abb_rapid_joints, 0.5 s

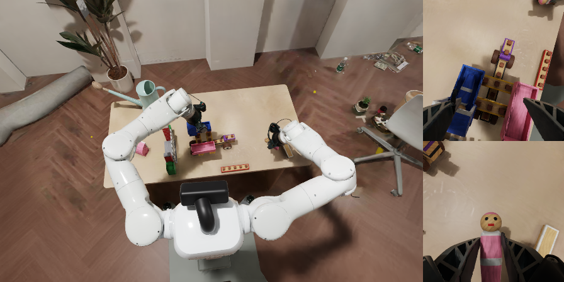R joints 29 -22 -59 -89 74 31 24, 449 -368 115, 30 21 -93, 62 -79 2, 24. L joints -13 -65 18 -73 -72 55 -40, 512 10 245, 7 -36 -93, -91 -40 9, 79. Camera -138 -21 1304, 46 -1 -89, -6 -100 -2
T_ROB_R: MoveAbsJ [29.2,-22.3,-59.0,-89.3,74.1,30.6,23.6], vmax, fine, tool0;
T_ROB_R: g_MoveTo 24.3;
T_ROB_L: MoveAbsJ [-13.2,-64.8,17.6,-73.0,-71.5,54.6,-40.5], vmax, fine, tool0;
T_ROB_L: g_MoveTo 78.5;

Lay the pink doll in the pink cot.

T_ROB_R: MoveAbsJ [28.5,-26.1,-54.1,-94.2,71.3,33.1,26.6], vmax, fine, tool0;
T_ROB_R: g_MoveTo 0.0;
T_ROB_L: MoveAbsJ [-20.8,-58.7,26.2,-76.0,-76.2,55.8,-41.8], vmax, fine, tool0;
T_ROB_L: g_MoveTo 79.6;
